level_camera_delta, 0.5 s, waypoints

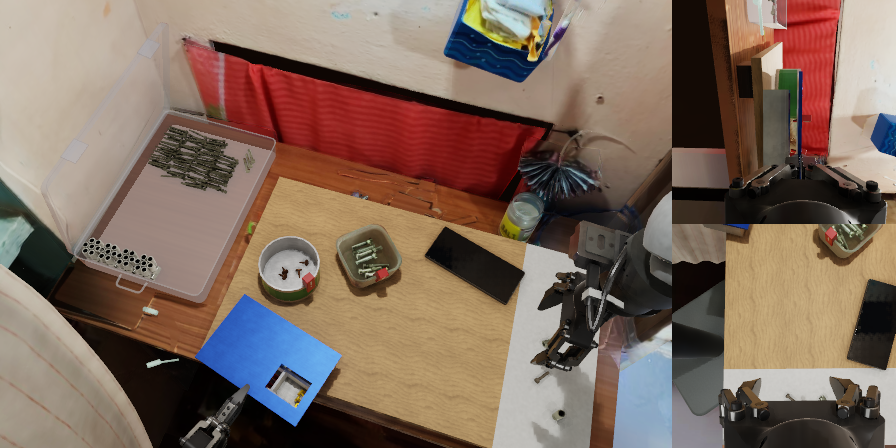R 270 713 248, -16 99 5, 29 1 96, 79. L -132 821 201, 55 0 83, 0 -100 0, 4. Camera 896, 0 86 51, 100 0 0

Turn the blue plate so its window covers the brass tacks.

R500500500500500500501 L503512499500502500496
